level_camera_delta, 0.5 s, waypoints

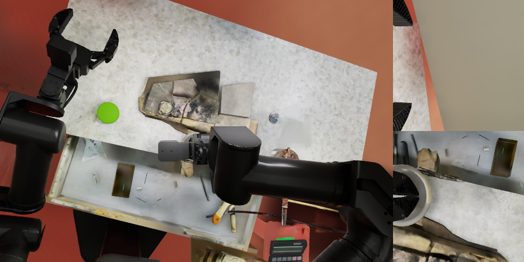R 186 822 -26, -1 100 2, -2 -2 100, 1. L -91 758 313, 34 29 90, 93 4 -36, 105. Camera 860, 23 97 3, 97 -23 0

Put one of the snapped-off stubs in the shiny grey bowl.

R506504498498496499499
